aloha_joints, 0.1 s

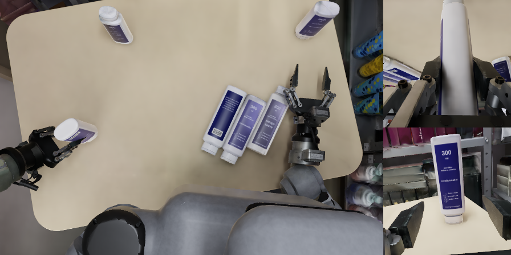R joints -97 66 8 120 4 13 33, 400 -168 106, 100 1 0, 1 -100 0, 72. L joints 152 -54 -103 -124 146 -7 -64, 168 395 128, 44 -47 -77, 72 69 -1, 32. Camera 146 117 1045, 7 0 -100, 11 -99 0
[2.649, -0.936, -1.804, -2.162, 2.546, -0.114, -1.123, 0.36, -1.695, 1.146, 0.132, 2.099, 0.072, 0.231, 0.578, 0.82]

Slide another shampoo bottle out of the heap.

[2.628, -0.753, -1.830, -2.074, 2.549, -0.061, -1.197, 0.00, -1.695, 1.146, 0.132, 2.099, 0.072, 0.231, 0.578, 0.82]
